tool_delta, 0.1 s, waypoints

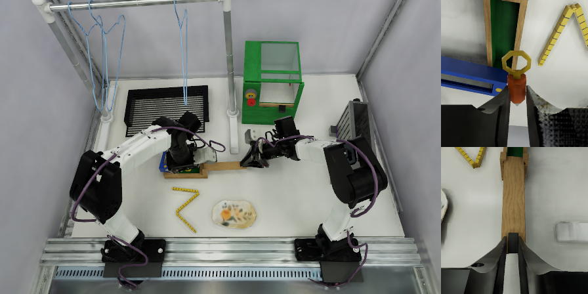R 45 909 461, -93 37 -4, -4 2 100, 12. L -189 891 433, 4 100 4, 12 4 -99, 20. Camera 980, -4 87 50, 100 4 0

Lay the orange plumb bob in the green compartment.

R500500500501500500488 L519489509501503508480
